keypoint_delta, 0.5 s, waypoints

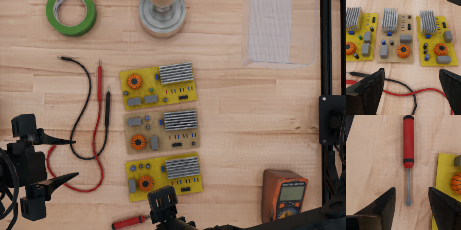R -11 635 -231, -39 92 -10, -25 0 97, 34. L -182 543 -69, 73 68 8, 12 0 -99, 57. Camera 704, 4 100 3, 100 -4 0

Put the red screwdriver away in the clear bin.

R462529487499501505501501496 L500500500501500496499500504
